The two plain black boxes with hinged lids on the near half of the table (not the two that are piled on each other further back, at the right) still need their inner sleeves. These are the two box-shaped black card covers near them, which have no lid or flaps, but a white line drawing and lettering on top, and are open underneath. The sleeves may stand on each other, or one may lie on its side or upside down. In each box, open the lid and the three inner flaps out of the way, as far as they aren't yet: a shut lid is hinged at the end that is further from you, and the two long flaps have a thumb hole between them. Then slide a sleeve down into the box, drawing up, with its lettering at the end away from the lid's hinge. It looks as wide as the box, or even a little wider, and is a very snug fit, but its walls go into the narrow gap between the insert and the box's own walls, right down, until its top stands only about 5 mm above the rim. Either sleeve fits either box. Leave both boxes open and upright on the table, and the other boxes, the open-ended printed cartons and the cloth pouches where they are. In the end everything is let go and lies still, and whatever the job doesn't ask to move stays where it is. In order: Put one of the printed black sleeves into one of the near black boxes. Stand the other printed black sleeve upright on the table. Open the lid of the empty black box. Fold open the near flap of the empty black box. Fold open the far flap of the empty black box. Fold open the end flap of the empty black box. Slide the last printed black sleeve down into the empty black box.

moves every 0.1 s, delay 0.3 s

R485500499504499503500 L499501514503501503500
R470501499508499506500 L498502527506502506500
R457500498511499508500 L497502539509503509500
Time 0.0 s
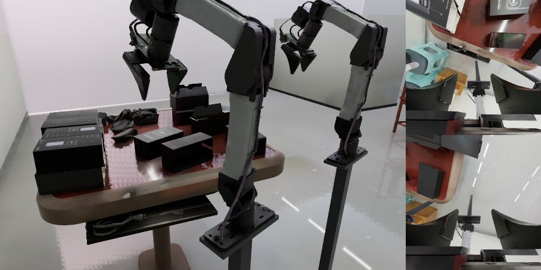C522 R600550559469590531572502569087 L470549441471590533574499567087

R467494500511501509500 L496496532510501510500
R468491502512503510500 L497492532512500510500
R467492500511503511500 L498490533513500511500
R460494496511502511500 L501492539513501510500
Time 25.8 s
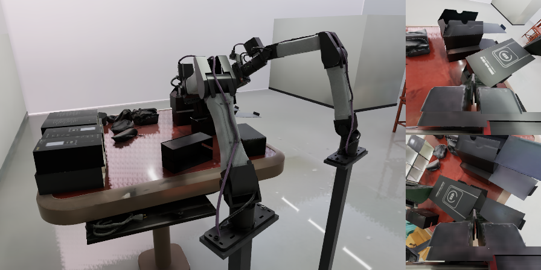C522 R529574579425559529554529579000 L494578560510528596597476497000

R494514505498494499500 L496500503501495499500
R494516504499495500500 L496503503501496499500
R494517505499495500500 L496505503501496500500
R494518505499495500500 L496507503501497500500
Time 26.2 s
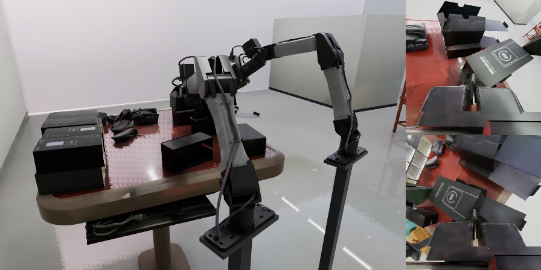C522 R529576580426561527553530579000 L494579559509529595597474499000

R494520504499495500500 L496509503501497500500
R494522504499495500500 L496510503501497500500
R495522504499496500500 L496511503501497500500
R495521504500496500500 L495510503502497500500
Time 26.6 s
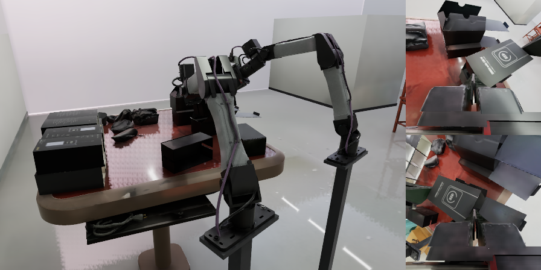C522 R528576580426561527553530579000 L494579559508530595596473500000

R494518504500496501500 L495507504502497500500
R494515504500496501500 L495504504502497501500
R494513505500496501500 L494501504503497501500
R494512505500496501500 L494500504503497501500
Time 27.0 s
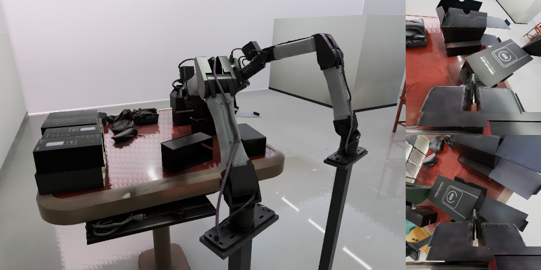C522 R529579580426562526553530579000 L494582559509531595596473500000

R494512505500496501500 L495500504503497501500
R494512504500496501500 L495501504502497501500
R495512503500496501500 L496501502
R497509502499497500500 L497500501
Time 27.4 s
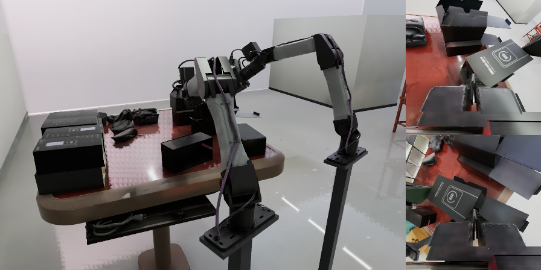C522 R529580580426562526553530579000 L494582559508530595596473500000

R498505500 L499498501
hold
R500498500
R500498500
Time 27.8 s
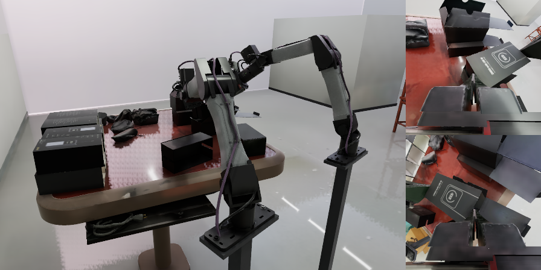C522 R527583581425562524550531581000 L492583560506529595596474502000

R500498499
R500498499
R500498500
R500498499
hold
R500498500
R500498500
R500501500 L500501500
R499503500 L500503500
R500505500 L501505500
R500507500 L501507500
R500509500 L501509500
R500511501 L501511500
R499511502 L501511501
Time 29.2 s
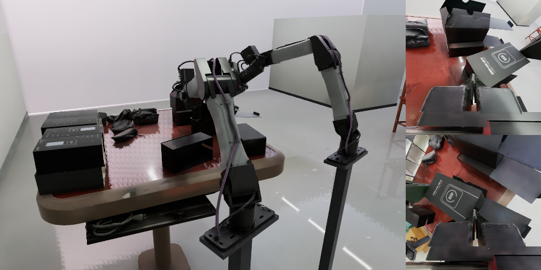C522 R527583581425561523550531581000 L492583560505529596596474502000

R499512503 L500511501
R498512504 L500509502
R497509505 L499506503
R497506506 L498503504
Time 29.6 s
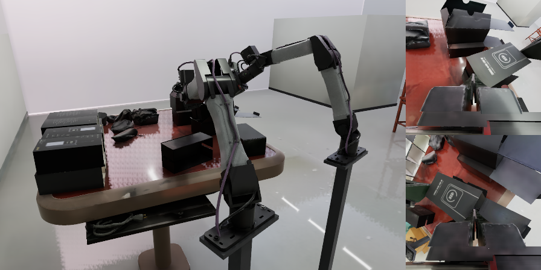C522 R527584581425561523550531581000 L492585561505528596597474503000

R496503506 L498500504
R495501506 L498500504
R495500506 L498502503
R493499505 L496502502
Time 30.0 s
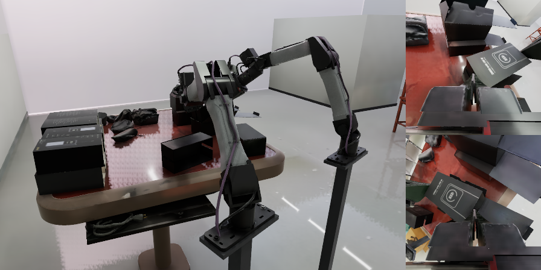C522 R527587582426563522551531580000 L492587561505529595596474503000

R492498504 L495502501
R491498503 L494502500
R490498501 L493502499
R490499501 L492502499
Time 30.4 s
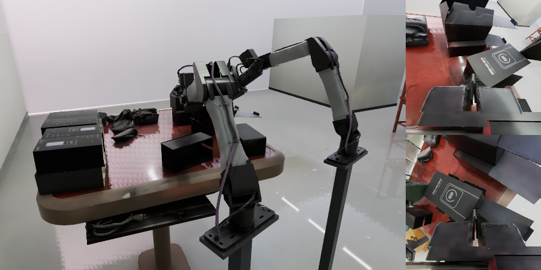C522 R527588582426563522551531581000 L491587562505529596596474503000

R490501500 L492502498
R490503500 L492503499
R491505500 L493503499
R492508500 L493503499
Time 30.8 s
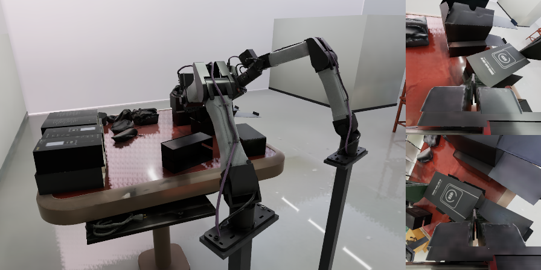C522 R526588583426563522551531581000 L491587562505528596596474503000

R493510499 L494503499
R493513499 L494505499
R495515498 L495506499
R496516497 L496506499
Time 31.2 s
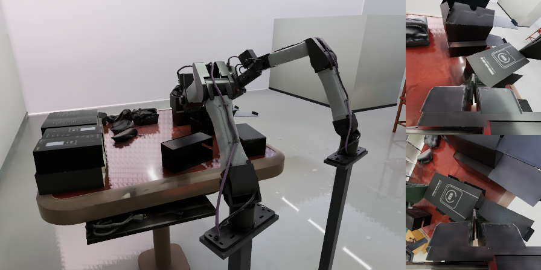C522 R525588584425562523550531581000 L491588562505528596596474503000

R497519495 L496507499
R498519495 L496506499
R498517496 L496504499
R497514496 L496501499
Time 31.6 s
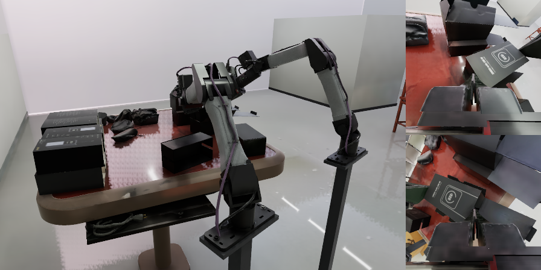C522 R525589584425561524550530581000 L491590562506529595596473503000

R497512496 L496499499
R498512496 L496499499
R498512495 L496499499
R498512495 L496499499
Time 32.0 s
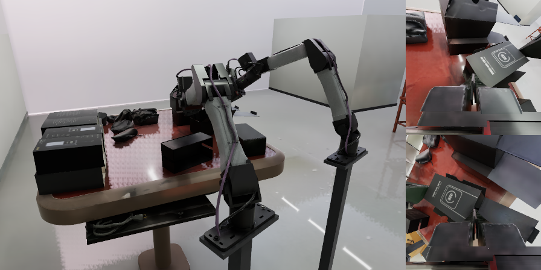C522 R525591584424561524550530581000 L490591562506530595596473503000

R498512495 L497499499
R498510495 L497499499
R499507497 L498499499
R499504498
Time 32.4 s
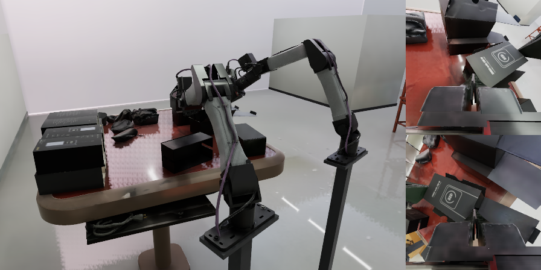C522 R525592584424561524550530581000 L490591562506530595596473502000

hold
hold
L502501499
L502501499
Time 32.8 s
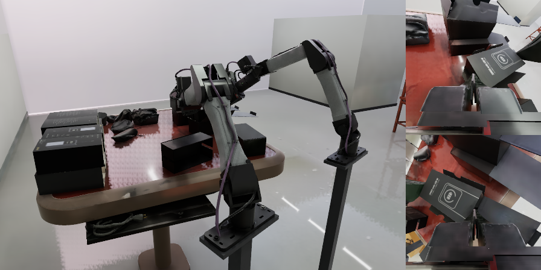C522 R524594583424561523549531581000 L489591562506529596596474502000

L502501499
L502501499
L502501499
hold
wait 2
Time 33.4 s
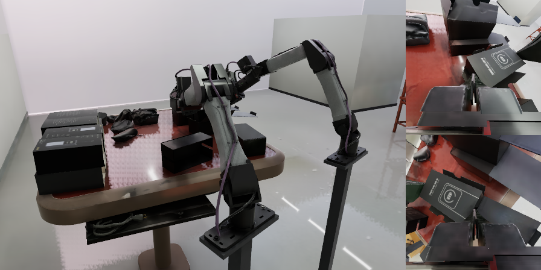C522 R524594583425562523550531581000 L489591562506529596597474502000

hold
R497498498502499502500 L505504501501501500500
R494497496503499504500 L508508501503501501500
R495500496504499504500 L508511501503501501500
R495498497505499504500 L508511501504501502500
R495493498505499505500 L507506503504501501500
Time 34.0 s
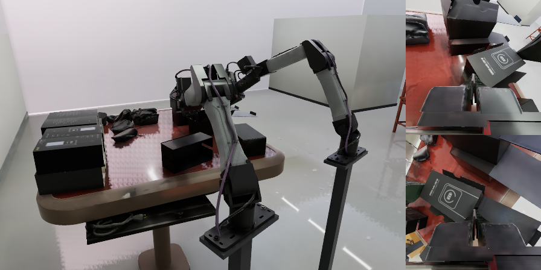C522 R524595583425562523550531581000 L489592561506529596597474502000

R496491499505499505500 L506506504504501502500
R497490500506499505500 L506506504504500502500
R496487500505499505500 L506506504504500502500
R497487500505499504500 L505510503
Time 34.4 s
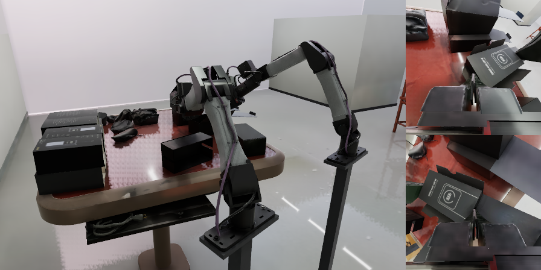C522 R524600582425561524550530581000 L490595560505527596597475502000

R498487500505499504500 L505513503
R499490499505499504500 L505515502
R500489499505499503500 L506515502
R501489498504499502500 L506515502
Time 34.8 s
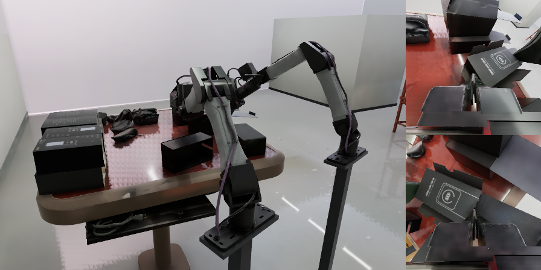C522 R524601582424559526550529582000 L489595560505524597597476501000

R501489497503498501500 L506515502
R501489497 L506515502
R501489497 L506515502
R501489497 L506514502
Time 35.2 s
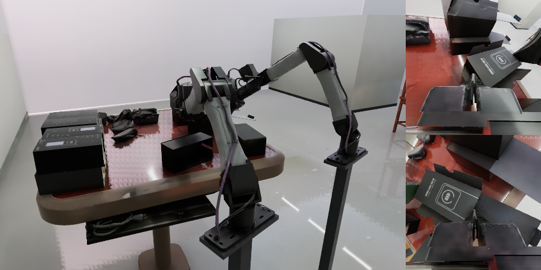C522 R524602583422557527549528582000 L489595560504522597597477501000

R501489497 L506511501
R501489497 L506506501
R501490497 L506505500
R500490498 L505505500
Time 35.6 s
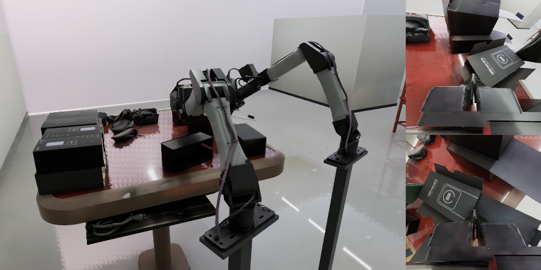C522 R524602582423557527549528582000 L489597561504523597597477502000

R499491499 L505505500
R498493499 L504505499
R497494500 L504505499
R497495500 L504505499
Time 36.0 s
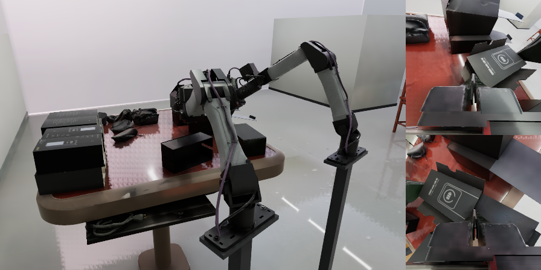C522 R525600582423558527549526583000 L490597561504522597597477501000

R497495500 L504505499
R497495500 L503505499
R497495500 L503505499
R497495500 L504505499
R497495500 L504505499
R497496500 L504505499
R497496500 L504505499
R497497500 L504505499
R498497501 L504505499
R498497501 L504505499
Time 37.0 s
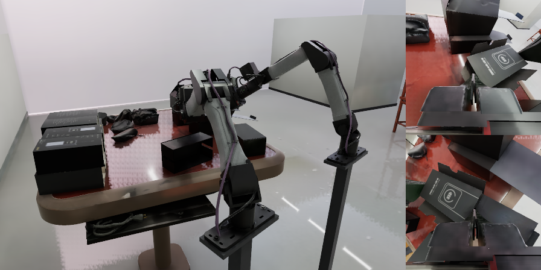C522 R525600582423557527549526583000 L490597561504522597597478502000

R497497500 L504505499
R498497501 L504505499
R498497500 L504505499
R498497501 L504505499
R498497500 L504505499
R498497500 L504505499
R498497501 L504505499
R505499500499500500500 L498501496
R512500500498500499500 L493497492
R512494503 L491494491
R513491505 L490492491
R514496508499501498500 L490491491
R514493512500502497500 L491480492499501499500
R514487514501503497500 L490470493500500500500
R514489515501504497500 L490470493
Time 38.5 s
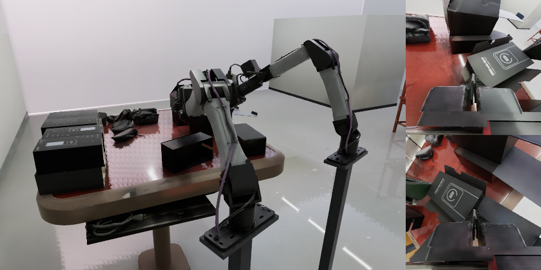C522 R525595580420556524545528585000 L489597561504522597597478502000

R514493515501505497500 L490471493
R514500516501505496500 L490470493
R515506517501505495500 L490469494
R516509517501506495500 L490469494
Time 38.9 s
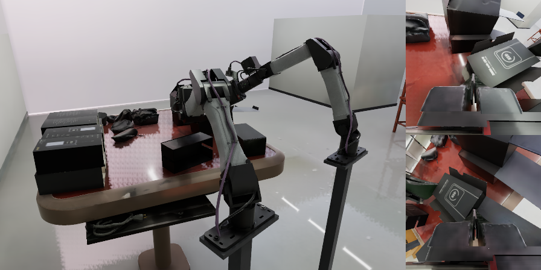C522 R524591579419554523543529585000 L489598560504523597597477502000

R516510517501506495500 L490469494
R515511516500506495500 L489469495
R514510514500505495500 L486470497504498502500
R511509512501505495500 L483475499505496502500
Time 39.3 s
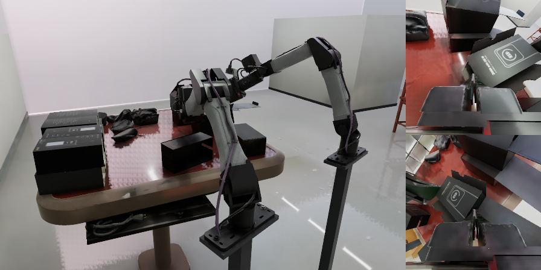C522 R524590580419554523543529585000 L490598559506526596597476500000

R508508510501504496500 L481484500504495502500
R506507508501504497500 L481494501502494502500
R506507508501504497500 L483498501501494501500
R505507506501503497500 L485500501501495501500
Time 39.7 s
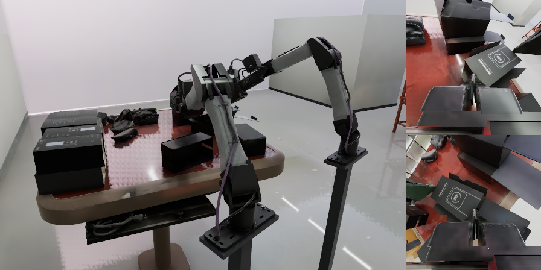C522 R526590581420555523545529585000 L492591559510524597597476496000

R504507505501503497500 L486502501500495501500
R503506503 L488503500500495501500
R502506502 L491503501500497501500
R501505501 L496504501
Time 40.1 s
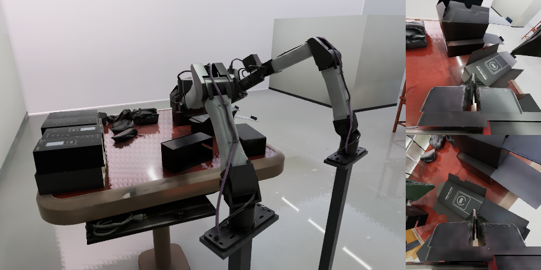C522 R527590582421556525546528584000 L491590559509523597597476497000

R501505500 L499504501
R501504499 L500504501
R500504499 L500505500
R500504499 L501505500
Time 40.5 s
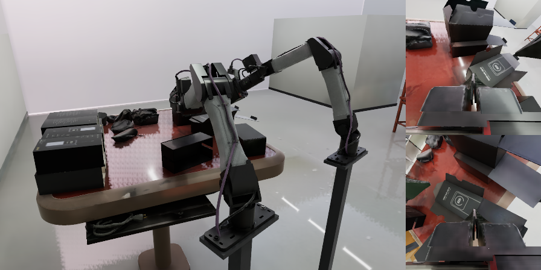C522 R527591583422556526547526584000 L489589559506522597597477499000

R500504499 L501505500
R500504499 L500506500
R500504499 L500506500
R501504499 L501506500
R501504499 L500506500
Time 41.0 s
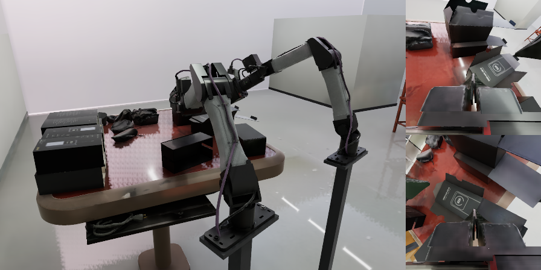C522 R527591583422556526547526584000 L489589559506522597597477499000

R501504499 L500506500
R506489494497499499500 L500491495498500499500
R512474488496499498500 L499475490496500499500
R504467469491497498500 L496472476490498498500
R491456453488495499500 L493467463485498497500
R481459442484495500500 L491461454483497497500
R474468432480495499500 L490466450481497497500
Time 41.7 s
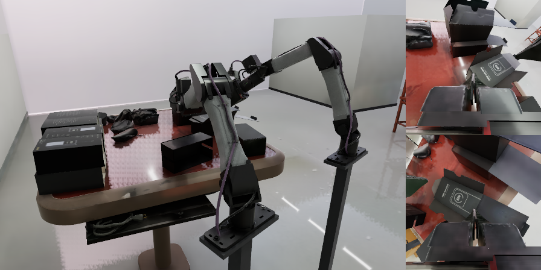C522 R530593580426563523549528582000 L488590558505526596597476501000

R476478429478496497500 L492482447477498495500
R479485431477498495500 L494496444474498493500
R480492434476499493500 L496503440473499491500
R480501434475499491500 L497503437473499490500
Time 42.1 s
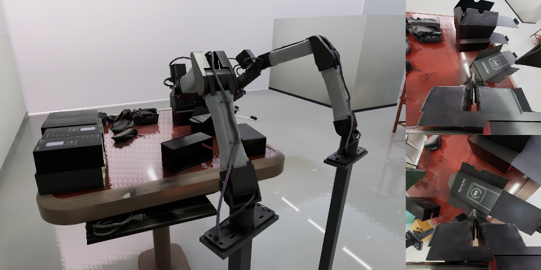C522 R522587562427568510545537581000 L482578547502538593596475508000

R480508433475500489500 L498499435474500489500
R482510433476500488500 L501496434475501488500
R481509433477500488500 L503501432475502485500
R481509434478501487500 L505508430474502482500
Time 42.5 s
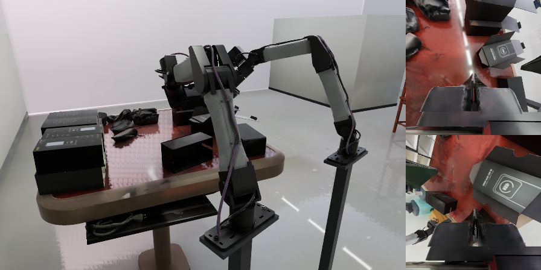C522 R515586543432573495546547575000 L476582533501558581594471520000

R482510437479502487500 L506510428474502479500
R483513439480502486500 L507510426474502477500
R483516442482503487500 L507514425474502474500
R482519444483503487500 L509522424474501471500
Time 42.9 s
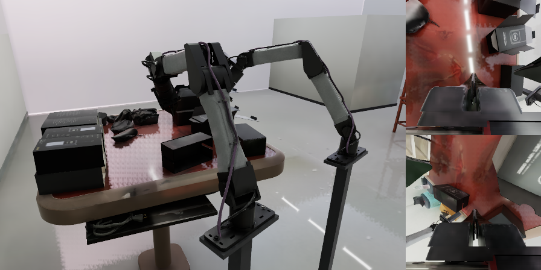C522 R507591523441579482550553568000 L470584516505573568589466529000

R490512461487503490500 L510530422474501468500
R497504477490503493500 L512530422475501467500
R504496489493503496500 L510529427479501468500
R503491496494503498500 L509528432483501469500
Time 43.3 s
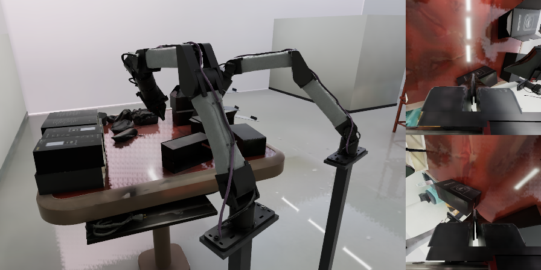C522 R501598507450582473556555562000 L463586497515582555582459540000

R502491497495502499500 L517518452488502474500
R502491497495502499500 L525506471492503480500
R502492497496501500500 L530495486496504485500
R502495498497501500500 L532490493497504487500
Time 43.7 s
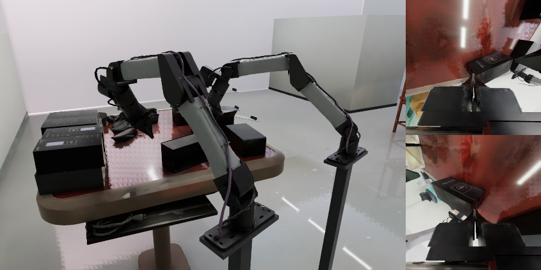C522 R501599504453583471559554560000 L456597477529585543571450550000

R501496499 L530490494497503487500
R501497500 L530491494497502487500
R501497500 L527492494497502488500
R500497500 L522495492496501490500
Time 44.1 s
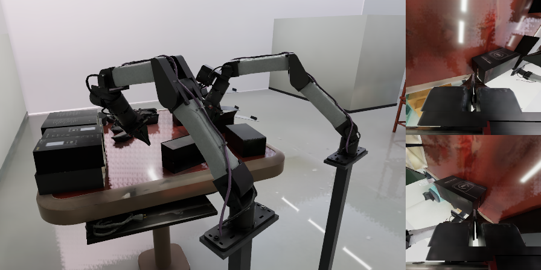C522 R502598503453583469560556557000 L457598475532585542570449550000

R500497500 L516496491496500492500
R500498500 L511497492496500494500
R500498500 L507498494497500496500
R500498500 L504500496
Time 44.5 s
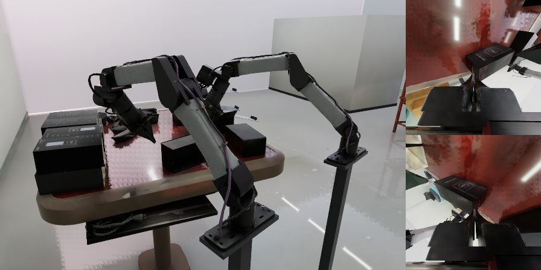C522 R502598503453582469560556557000 L462596475539582541567444549000

R500498500
R500498500
R500498500
R500498500
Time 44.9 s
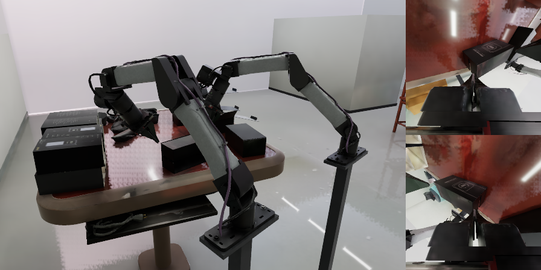C522 R502598503453582469560556557000 L464596474542582539565442550000

R500498500
hold
R500498500
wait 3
R498505501 L498509502501500502500
R496511501501500502500 L498518504501500503500
R496519501 L500525504501500503500
R495524501 L500526506502500504500
R493525502501501503500 L499525507503500505500
R491523502501501503500 L498521508503500505500
R491516502501501503500 L496513508503500505500
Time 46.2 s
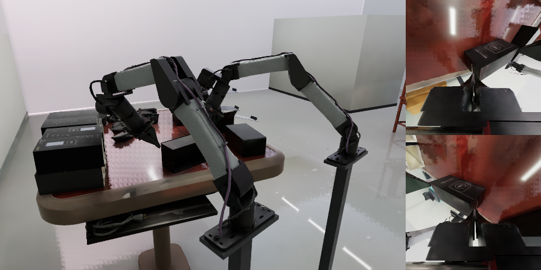C522 R503603503455583468561555557000 L466603473545581538563442551000

R491514502501501503500 L496510507503500505500
R493518501 L498511505502499504500
R496518501 L500510503501499503500
R496513500 L499505504501499503500
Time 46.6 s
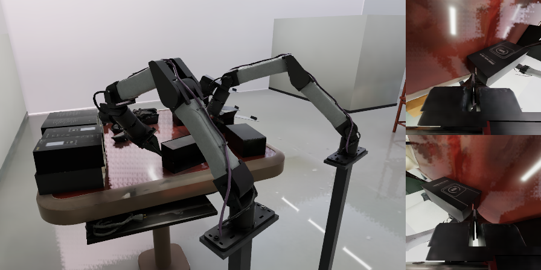C522 R502607503453583468560556557000 L466608474544582538565442549000

R496509500501500500500 L498500505502499503500
R494507498 L500499506502499503500
R492506496 L502498507502499503500
R493506496 L502497507501499503500
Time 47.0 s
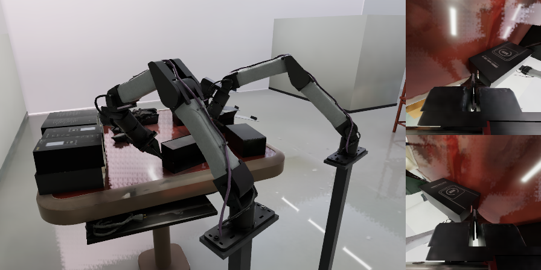C522 R502610503453582469560556557000 L467611474544582538565442549000

R491507497 L504496508501499503500
R491510494 L504495508502498503500
R489510493 L504495509502498503500
R490514491500501497500 L505494508502498502500
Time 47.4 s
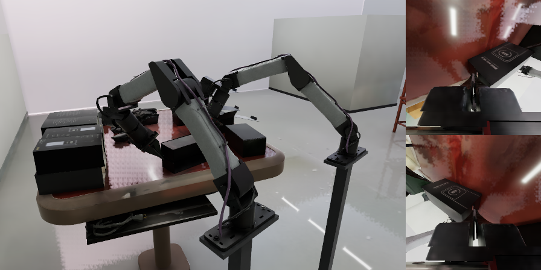C522 R501609503452582469560557557000 L468612475544582537566442549000

R493520493500501495500 L502492508502498503500
R495525493500500495500 L502491507502498503500
R496526493500500495500 L502491507502498503500
R496525493500500495500 L502491507503498503500
